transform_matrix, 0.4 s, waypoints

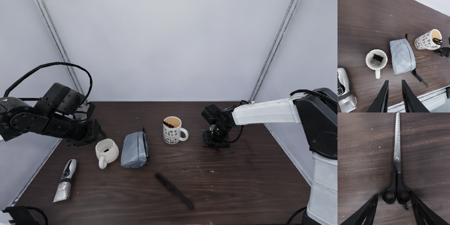R 355 -209 14, 26 -2 -97, -8 -100 0, 63. L 255 247 188, 48 -28 -83, 2 -94 33, 23. Camera -87 6 578, 78 0 -63, 0 -100 0
right matrix: 0.963 -0.084 0.258 0.355 -0.081 -0.996 -0.020 -0.209 0.258 -0.001 -0.966 0.014; gripper: 0.063
left matrix: 0.876 0.017 0.481 0.255 0.173 -0.944 -0.282 0.247 0.450 0.331 -0.830 0.188; gripper: 0.023

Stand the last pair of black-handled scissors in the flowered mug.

right matrix: 0.968 -0.083 0.238 0.353 -0.079 -0.996 -0.029 -0.212 0.239 0.009 -0.971 0.006; gripper: 0.043
left matrix: 0.876 0.017 0.482 0.255 0.174 -0.943 -0.282 0.247 0.450 0.331 -0.829 0.188
